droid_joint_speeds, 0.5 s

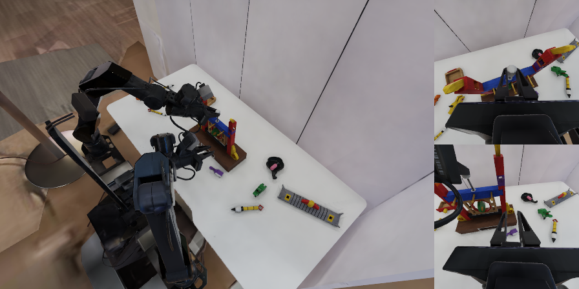R joints 59 110 -40 -32 -62 37, 309 -100 192, 95 -15 -29, -16 -99 -1, 23. L joints -46 120 -84 -5 24 -14, 423 -4 233, 82 -27 -51, -32 -95 -1, 19. Camera 30 -471 900, 37 43 -82, 76 -65 0

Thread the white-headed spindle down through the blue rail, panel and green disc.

[0.00, 0.00, 0.00, 0.00, 0.00, 0.00, 0.75, 0.00, 0.02, 0.09, -0.12, 0.00, 0.00, 0.85]
